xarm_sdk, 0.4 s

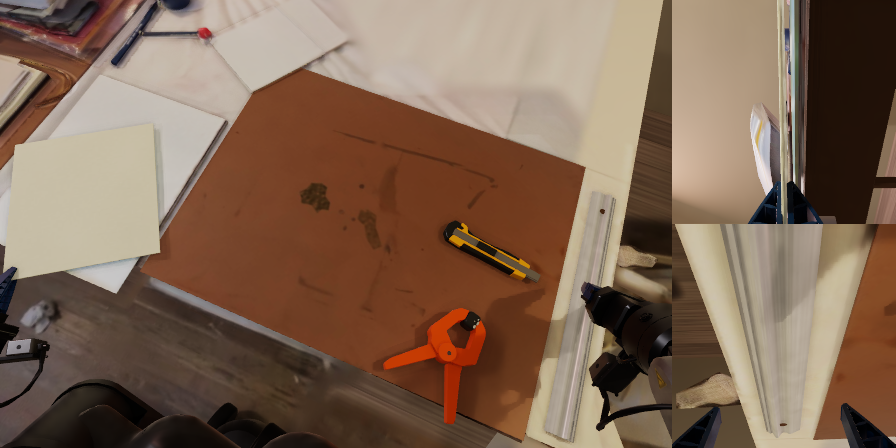R 554 -270 75, 55 11 -83, -16 99 2, 63. L 55 597 15, 96 28 2, 2 0 -100, 2. Camera 165 18 744, 35 20 -92, 54 -84 2
right.set_servo_cartesian([553.9, -269.5, 74.6, 179.0, 34.2, -171.1])
right.set_gripper_position(533)
left.set_servo_cartesian([55.0, 597.3, 14.9, -89.1, -0.2, -73.9])
left.set_gripper_position(16)

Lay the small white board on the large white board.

right.set_servo_cartesian([553.9, -269.4, 74.4, 179.0, 34.2, -171.1])
right.set_gripper_position(536)
left.set_servo_cartesian([56.8, 596.1, 11.8, -90.0, 0.1, -74.3])
left.set_gripper_position(0)
